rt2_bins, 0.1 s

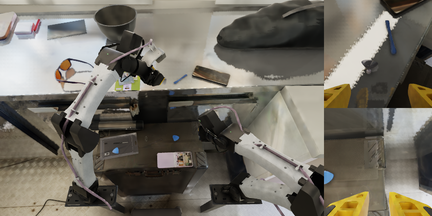R 243 -193 121, 55 1 -84, -2 -100 -3, 20. L 411 28 317, 39 -61 -69, -83 -56 4, 60. Camera -126 15 859, 56 -1 -83, -1 -100 1

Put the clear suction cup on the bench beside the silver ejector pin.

0 127 116 130 127 129 128 200 128 128 128 128 128 128 95
